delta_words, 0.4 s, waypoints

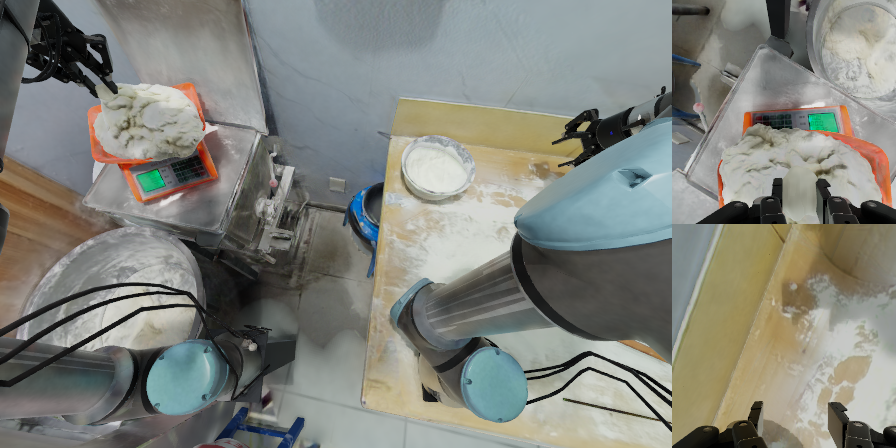R 558 566 424, -9 94 33, 22 34 -91, 54. L -487 395 471, 0 100 0, -95 0 -32, 29. Camera 767, -2 92 38, 100 2 0

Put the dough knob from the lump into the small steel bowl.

R right 0 close 1 L right 135 down 41 away 74 cw 6 close 28
